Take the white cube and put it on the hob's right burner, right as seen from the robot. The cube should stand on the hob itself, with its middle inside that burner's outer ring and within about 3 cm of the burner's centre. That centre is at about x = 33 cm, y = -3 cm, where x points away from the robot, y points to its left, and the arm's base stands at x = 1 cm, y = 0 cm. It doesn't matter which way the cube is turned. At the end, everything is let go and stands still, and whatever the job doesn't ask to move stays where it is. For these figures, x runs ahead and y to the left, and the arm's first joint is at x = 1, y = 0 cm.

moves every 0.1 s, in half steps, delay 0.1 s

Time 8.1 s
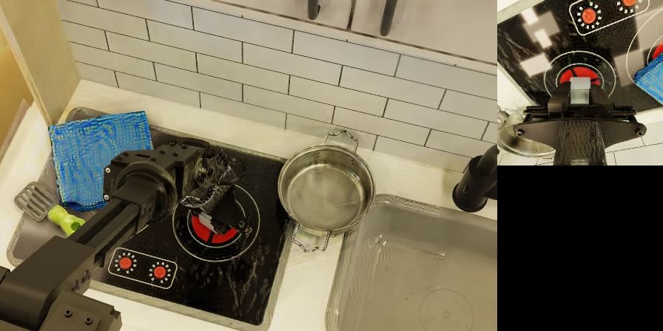C562 R490695336516596521425498566024

R500500500500500500516
hold
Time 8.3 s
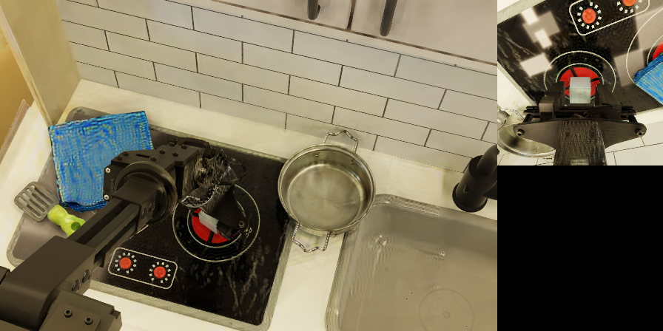C562 R490695336516596521425498566040

hold
hold
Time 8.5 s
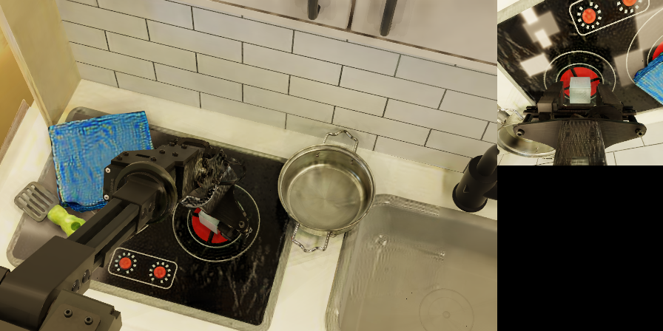C562 R490695336516596521425498566041

hold
R500476500500500500515
R500452500500500500515
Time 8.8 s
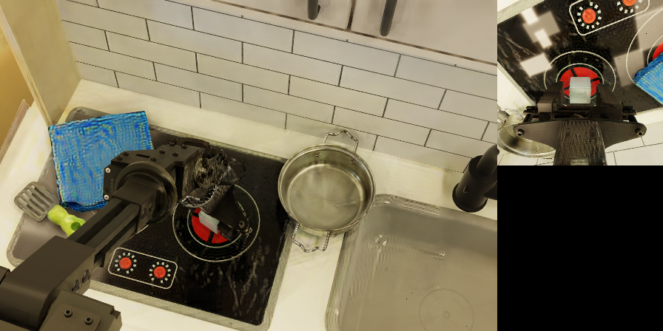C562 R490695336516596521425498566044

R498424496500500500509
R499406494
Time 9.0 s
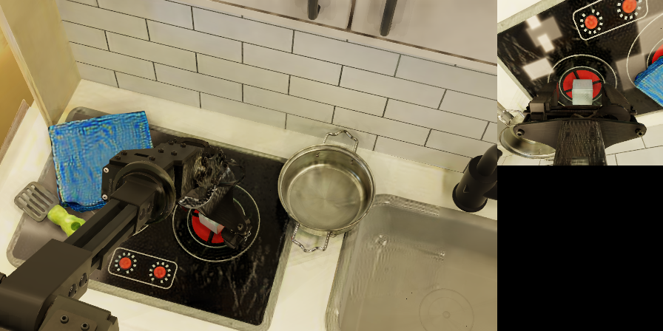C562 R490693334515597518425499566055

R500434500
R500470502
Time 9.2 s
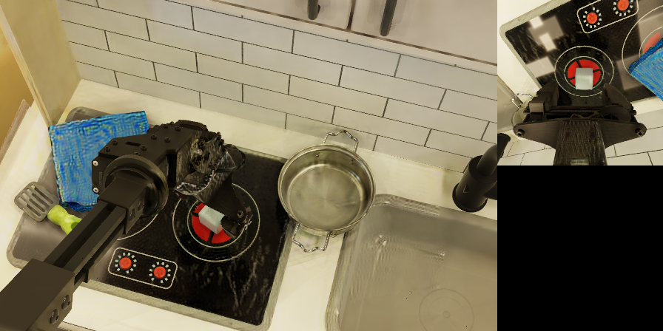C562 R490684334516597519425500566055

R498492500
R498496498
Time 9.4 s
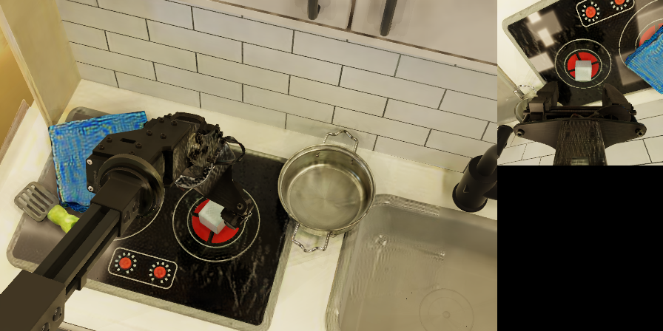C562 R490682334517596521425499566055

hold
hold
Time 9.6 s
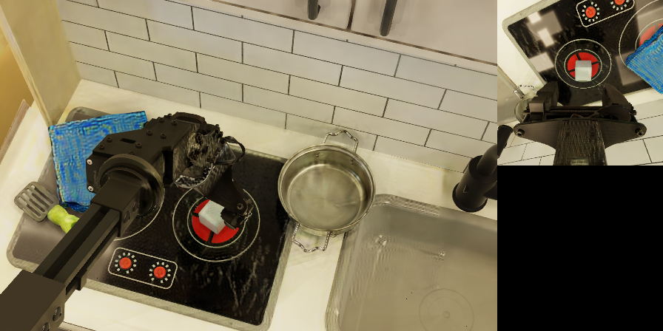C562 R490682334517596521425499566055

hold
hold
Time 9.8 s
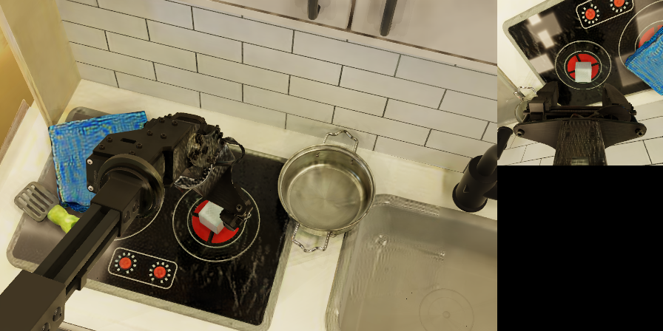C562 R490682334516597520425499566055

hold
hold
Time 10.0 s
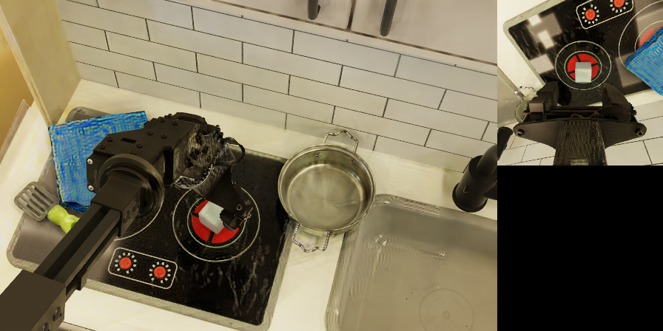C562 R490682334516597520425499566055

hold
hold
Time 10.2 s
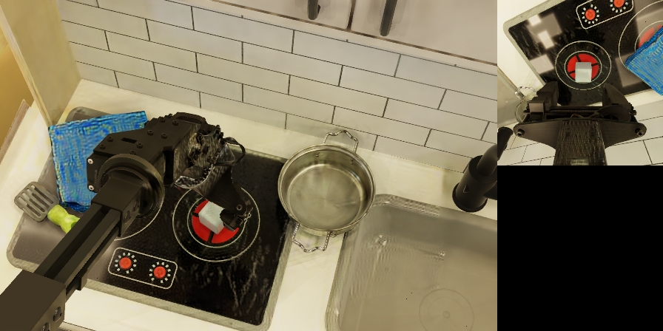C562 R490682334516597520425499566055

hold
hold
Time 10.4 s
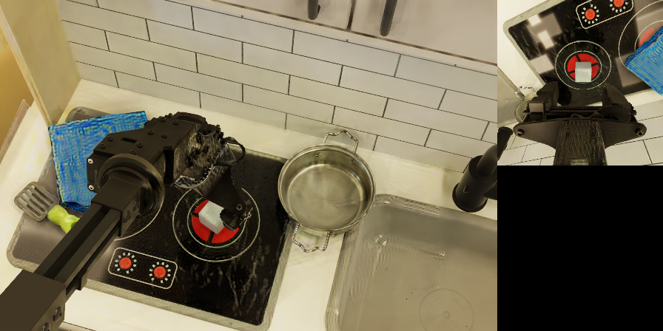C562 R490682334516597520425499566055

hold
hold
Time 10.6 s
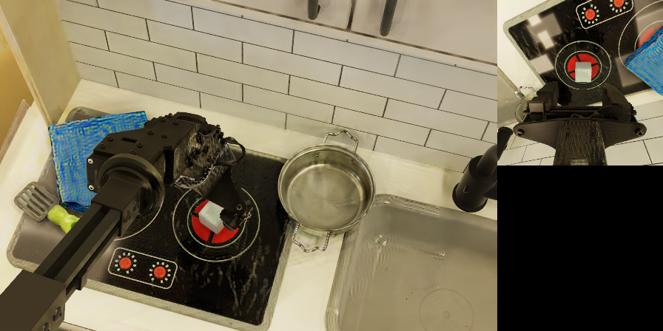C562 R490682334516597520425499566055

hold
hold
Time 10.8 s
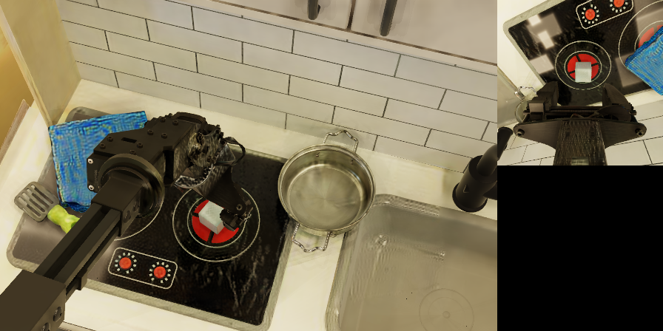C562 R490682334516597520425499566055

hold
hold
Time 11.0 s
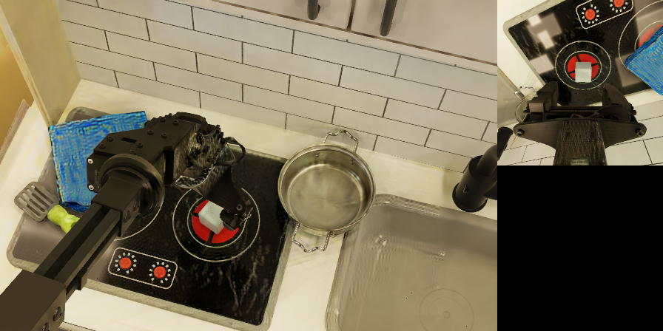C562 R490682334516597520425499566055

done
